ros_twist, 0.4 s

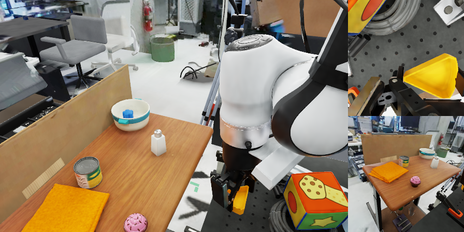R 275 36 53, -10 0 -99, 43 90 -4, 70. Camera 254 422 507, 36 -76 -55, -90 -43 0

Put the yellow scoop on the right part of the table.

twist: {linear: {x: 0.001, y: 0.000, z: -0.002}, angular: {x: 0.00, y: -0.02, z: 0.00}}
gripper: {position: 0.030}
